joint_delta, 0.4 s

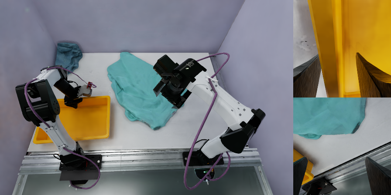R joints 41 88 96 -85 13 81, 224 -113 234, 31 -3 -95, -63 -76 -18, 83. L joints 15 114 82 -68 17 103, 322 377 38, -10 -33 -94, -99 -4 12, 47. Camera -121 -5 853, 50 -3 -86, -3 -100 1

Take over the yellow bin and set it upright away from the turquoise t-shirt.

R500500499498500499501 L501515504475501517502
